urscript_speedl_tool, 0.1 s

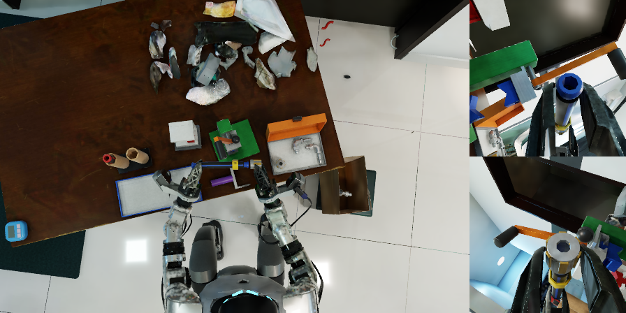R 63 1016 80, -36 -42 83, 3 89 46, 28. L -98 1024 83, 38 -42 82, -5 -90 -43, 18. Camera 1189, 0 99 10, 100 0 0

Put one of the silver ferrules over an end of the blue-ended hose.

speedl(in_tool([-0.024, 0.002, 0.011, 0.00, 0.00, 0.00]), a=5) # right
rq_move(187) # right
speedl(in_tool([0.000, 0.000, 0.000, 0.00, 0.00, 0.00]), a=5) # left
rq_move(255) # left
